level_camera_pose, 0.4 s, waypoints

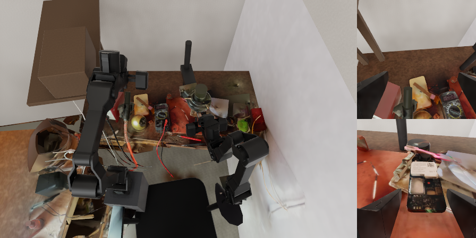R 136 910 488, -15 42 89, 98 -1 17, 57. L -181 650 532, 7 63 77, 100 0 -9, 86. Camera 949, 2 88 47, 100 -2 0
R534727372485542589598499517057 L455663383507563577600500491086

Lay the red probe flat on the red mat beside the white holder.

R537724352463559572582485555022
